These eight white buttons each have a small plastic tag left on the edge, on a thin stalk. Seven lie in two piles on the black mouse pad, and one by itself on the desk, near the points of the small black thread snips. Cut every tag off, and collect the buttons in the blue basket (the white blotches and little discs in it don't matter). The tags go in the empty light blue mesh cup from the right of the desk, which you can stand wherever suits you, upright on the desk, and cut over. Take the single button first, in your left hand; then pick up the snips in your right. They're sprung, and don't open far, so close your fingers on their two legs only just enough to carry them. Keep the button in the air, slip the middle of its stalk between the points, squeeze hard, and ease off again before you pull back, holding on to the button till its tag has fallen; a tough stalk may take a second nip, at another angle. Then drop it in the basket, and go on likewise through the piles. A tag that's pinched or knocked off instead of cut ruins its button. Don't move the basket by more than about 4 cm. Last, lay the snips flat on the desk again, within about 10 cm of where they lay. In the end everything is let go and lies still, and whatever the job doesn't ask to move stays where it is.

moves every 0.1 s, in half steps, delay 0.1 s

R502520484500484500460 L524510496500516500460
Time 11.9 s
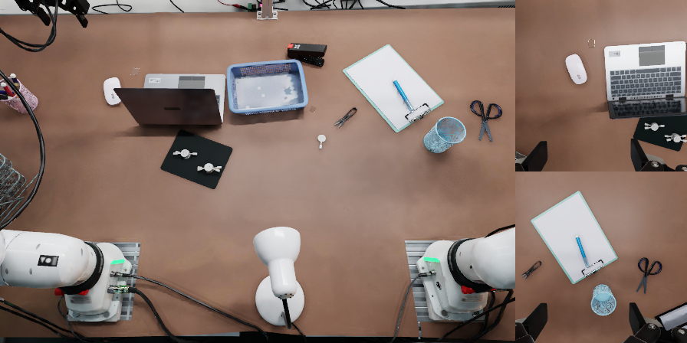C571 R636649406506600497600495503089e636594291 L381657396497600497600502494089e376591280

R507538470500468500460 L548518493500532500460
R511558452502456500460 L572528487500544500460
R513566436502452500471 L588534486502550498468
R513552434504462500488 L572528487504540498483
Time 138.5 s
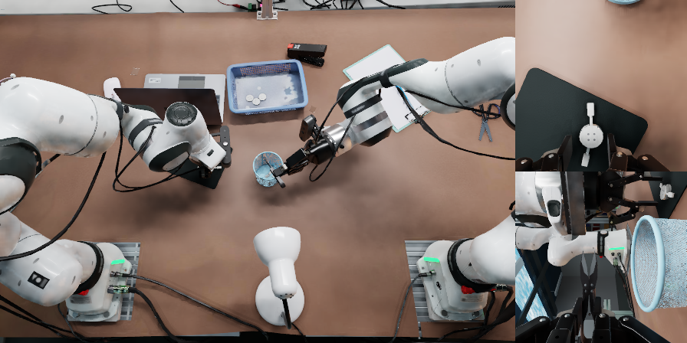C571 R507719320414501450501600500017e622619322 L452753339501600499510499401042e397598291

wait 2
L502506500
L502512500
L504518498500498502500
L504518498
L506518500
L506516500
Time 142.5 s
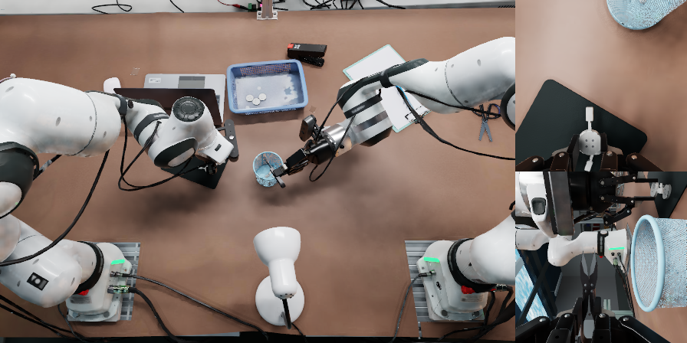C571 R507719320414501450501600500017e622619322 L458748341501600501520501402027e398597288

L592404514496466502490
L594408514494466500490
L594412514494466500490
L590418510494466500490
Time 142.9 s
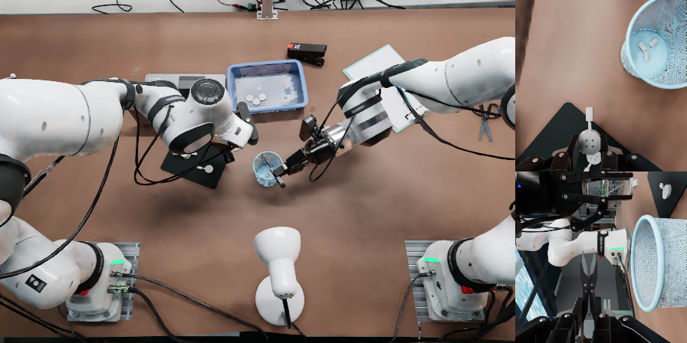C571 R507719320414501450501600500017e622619322 L471734344500600502537502407027e398596285

L588422508494466500490
L576442495492472500490
L564462483492478500490
L550484475490488500490
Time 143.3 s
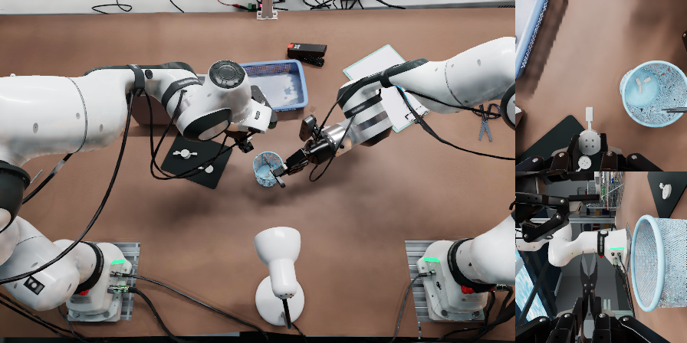C571 R507719320414501450501600500017e622619322 L482722346500600504551503414027e399596284

L543496469490492500490
L537504465490496500490
L535506463490498500490
L529506471490498500490
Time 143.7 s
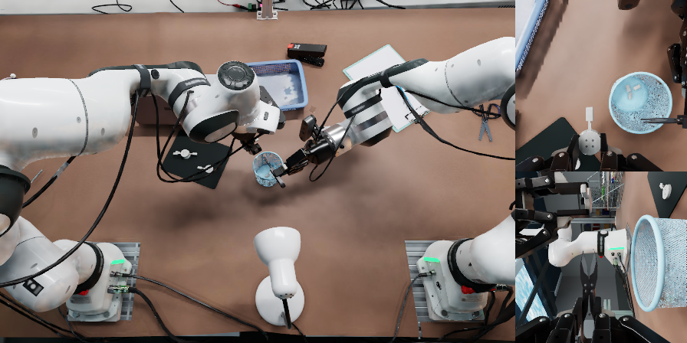C571 R507719320414501450501600500017e622619322 L487720343500600503554503416027e400596283

L527504470492498500490
L525504472492498502490
L525504472492498502490
L520504476492498502490
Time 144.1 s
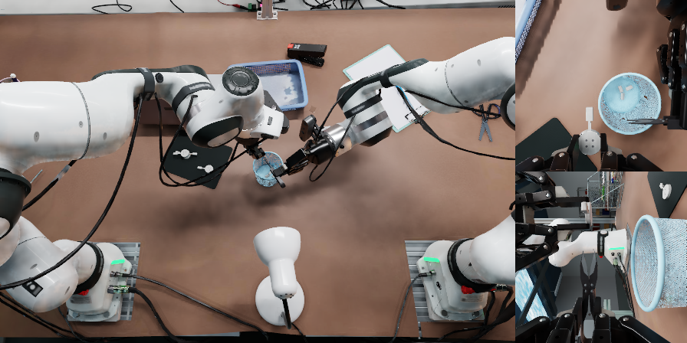C571 R507719320414501450501600500017e622619322 L489720340501600503554502416027e400596282

L520504478492498502490
L520504478492498502490
L520504476492498500490
L520504476492500500490
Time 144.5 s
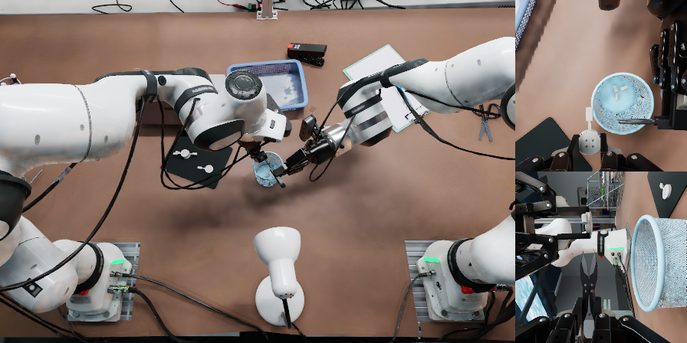C571 R507719320414501450501600500017e622619322 L490720338501600503554502416027e401596282

L518504480492500500490
L516504484492498502490
L514504488492498502490
L512504490492498502490
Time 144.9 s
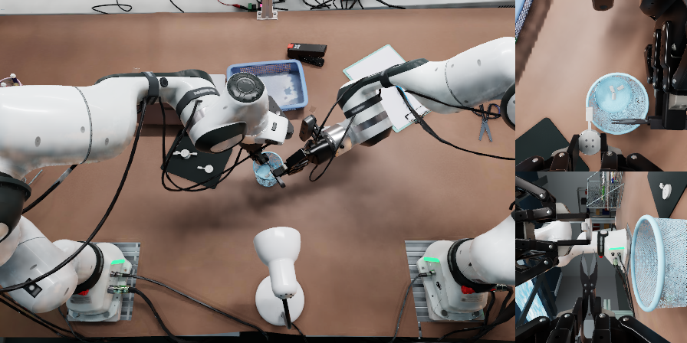C571 R507719320414501450501600500017e622619322 L491720336501600503554502416027e401596282

L512504490492498502490
L512504490492498500490
L514504492494498500490
L512504494
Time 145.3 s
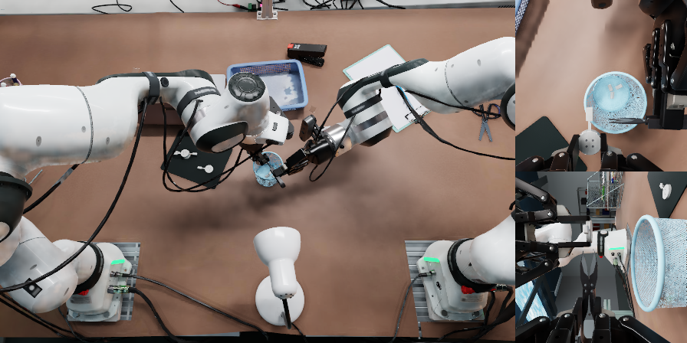C571 R507719320414501450501600500017e622619322 L491720335500600501555501416027e401596282

L508502498
hold
hold
hold
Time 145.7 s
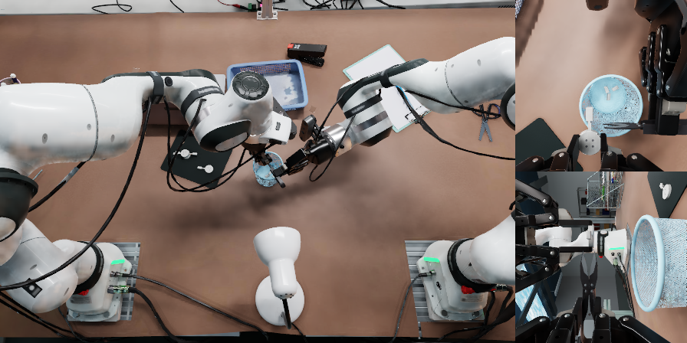C571 R507719320414501450501600500017e622619322 L493721335500600500555500416027e402597283

hold
L496498500
hold
hold
L496498500
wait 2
L498498496
L500498492
L502498488
L504498486
L506498484
L506498482
